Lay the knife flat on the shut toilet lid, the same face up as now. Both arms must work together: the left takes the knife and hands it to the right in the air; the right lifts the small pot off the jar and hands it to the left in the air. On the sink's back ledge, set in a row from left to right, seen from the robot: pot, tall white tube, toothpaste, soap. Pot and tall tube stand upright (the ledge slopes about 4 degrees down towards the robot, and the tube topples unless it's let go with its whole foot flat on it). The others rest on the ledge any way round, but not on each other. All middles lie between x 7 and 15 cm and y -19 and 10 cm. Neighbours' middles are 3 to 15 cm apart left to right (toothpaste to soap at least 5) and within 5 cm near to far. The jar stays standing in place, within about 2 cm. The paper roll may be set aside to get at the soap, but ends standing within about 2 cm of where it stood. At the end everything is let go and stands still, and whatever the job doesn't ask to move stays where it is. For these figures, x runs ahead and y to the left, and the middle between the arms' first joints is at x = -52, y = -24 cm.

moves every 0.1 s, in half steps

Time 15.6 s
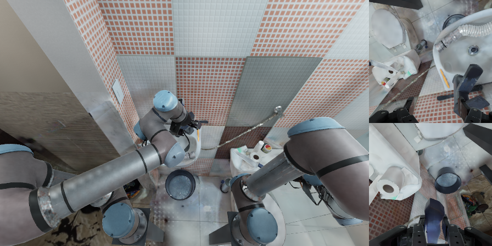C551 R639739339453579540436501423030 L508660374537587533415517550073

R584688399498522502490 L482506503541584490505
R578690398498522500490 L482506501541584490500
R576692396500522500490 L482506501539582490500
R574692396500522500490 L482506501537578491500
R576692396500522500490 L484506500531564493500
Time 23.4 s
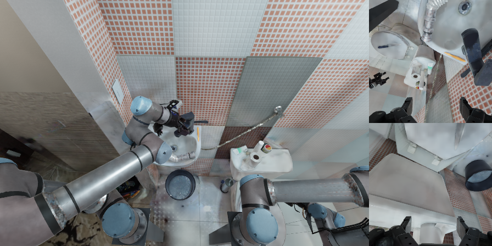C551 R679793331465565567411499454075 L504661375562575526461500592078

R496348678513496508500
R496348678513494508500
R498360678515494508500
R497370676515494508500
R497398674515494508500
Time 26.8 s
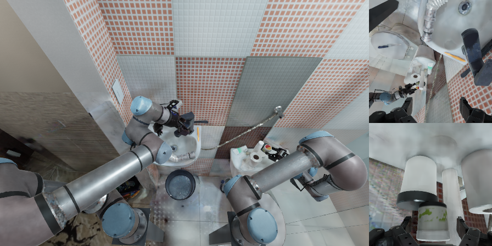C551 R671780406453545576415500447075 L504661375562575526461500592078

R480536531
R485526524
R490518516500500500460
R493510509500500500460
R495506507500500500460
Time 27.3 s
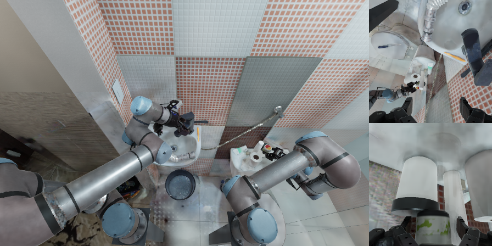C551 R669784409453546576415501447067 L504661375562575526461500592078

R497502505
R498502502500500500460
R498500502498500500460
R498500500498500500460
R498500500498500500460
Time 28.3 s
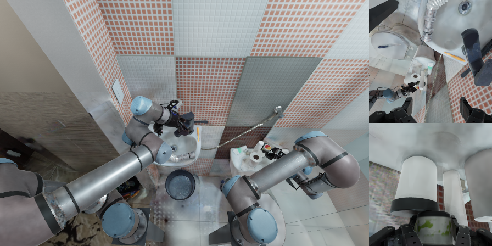C551 R669783410453546575415500447056 L504661375562575526461500592078

R502416498
R504382483502496500490
R504358469502494500490
R500336445502490500490
R499322425502486500490
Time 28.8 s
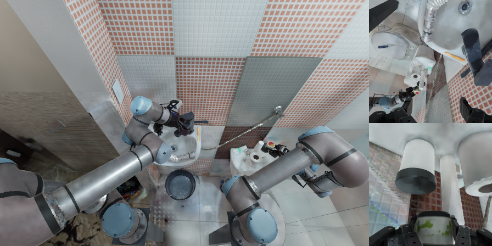C551 R669767407451546574416500445056 L504661375562575526461500592078

R476318419500478500490
R455318416500472500490
R418326421500462500490
R388334427502454500490
R365340433502448500490
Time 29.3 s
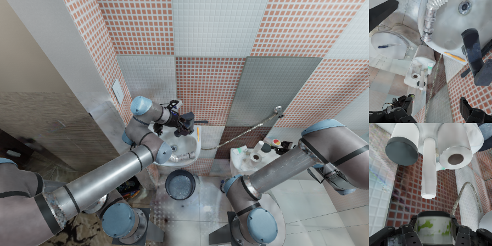C551 R661741395440546565426500433056 L504661375562575526461500592078

R349344437502444500490
R340346440502440500490
R338348443502440500490
R332354445500440500490
R331360448500442500490
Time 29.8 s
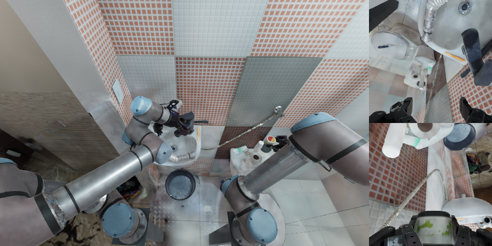C551 R637719387423546545450500414056 L504661375562575526461500592078

R323372453500444500490 L508502501
R318384458502444500490 L518504501500502500500
R309400465502446502490 L545510504500506500500
R302414470502448502490 L567512504500510500500
R295430477500452502490 L590516507500514500500
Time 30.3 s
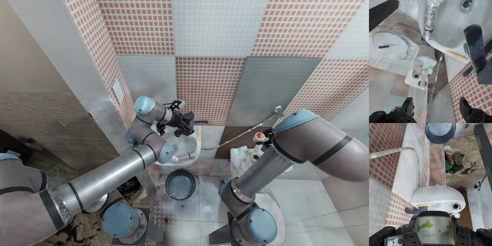C551 R610702381414546521476500403056 L508662375562575524463500593078

R289440482500454500490 L604520507500516500500
R286448487500456500490 L612522508500518500500
R282454489500456500490 L616522507502520500500
R286456489500456500490 L618522507500520500500
R290458490500458500490 L620522507500520500500
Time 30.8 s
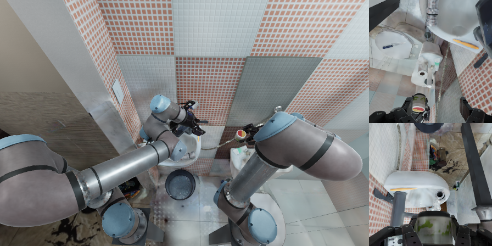C551 R578695380411546500500500400056 L525665376564575519472500596078

R327466491500466500490 L620524507500520500500
R359472492502472500490 L622524507500520500500
R406480493502482500490 L618524507500520500500
R443488496502490500490 L616522507500520500500
R469492498 L596518506500516500500
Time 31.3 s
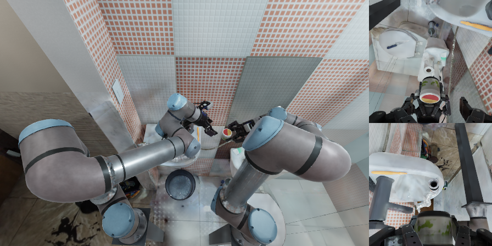C551 R559691379412546488513500401056 L542669377565575512482500598078

R486494498 L579516505500512498500
R494496499 L553510502500508498500
R496496499 L533506501
R498498500 L518502499
L510502501
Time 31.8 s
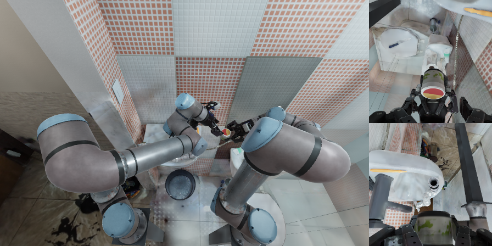C551 R557691379412546488514500401056 L550670378566574509486500599078

L506500499
hold
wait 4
L502506502
L506512501
L519526503
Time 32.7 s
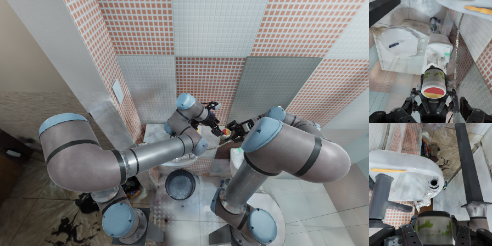C551 R557691379412546488514501401056 L551670378566574509486500599078

L531540504
L541552504
L547560505
L545558506
L543554506
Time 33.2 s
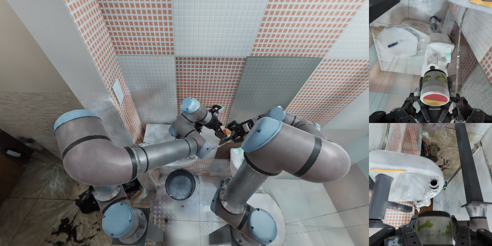C551 R557691379412546488514501401056 L557678379566574509486501599078

L533542505
L525532504
L517520504500500502460
L508512503500500502460
L504508501500500500460
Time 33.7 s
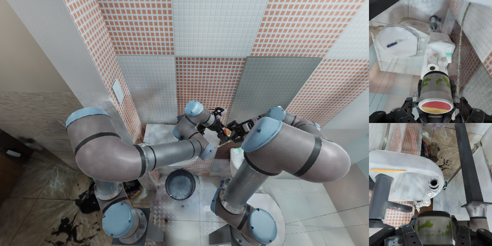C551 R557691379412546488514501401056 L560682379566574509486500599072

L502504502
L500504502500500500460
L500502502500500500460
L498502502500500500460
L498502500500500500460
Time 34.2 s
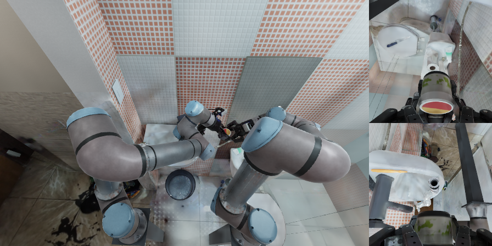C551 R557691379412546488514501401056 L561682379567574509486500599057

hold
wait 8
R500500498498500500525
R500500498498500500525
R500500498498500500525
R500500498500500500525
